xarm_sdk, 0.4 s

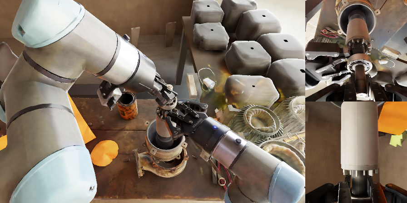R 327 0 417, 72 68 -16, -69 73 1, 30. L 328 2 477, 30 -56 -77, 88 47 0, 20. Camera 42 38 815, 60 1 -80, 2 -100 0
right.set_servo_cartesian([327.3, -0.2, 416.7, 175.0, 80.6, -141.5])
right.set_gripper_position(295)
left.set_servo_cartesian([327.7, 1.6, 476.8, -179.7, 39.2, 118.3])
left.set_gripper_position(199)

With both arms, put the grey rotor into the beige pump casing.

right.set_servo_cartesian([323.6, -7.1, 420.7, 180.4, 81.2, -136.3])
right.set_gripper_position(5)
left.set_servo_cartesian([324.9, -5.4, 482.4, -180.0, 40.3, 118.4])
left.set_gripper_position(1)
